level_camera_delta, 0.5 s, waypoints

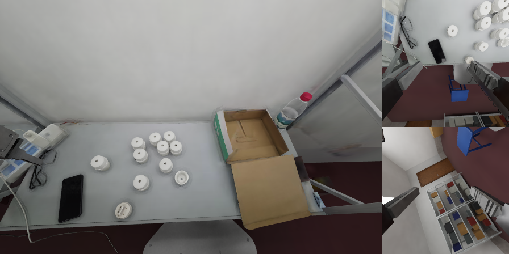R 601 337 -250, -58 18 -80, 43 89 -12, 78. L -359 310 103, 3 100 1, 100 -3 2, 78. Camera 584, 3 84 54, 100 -4 0

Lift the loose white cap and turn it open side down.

R389551536543523541499 L500500500500500500500
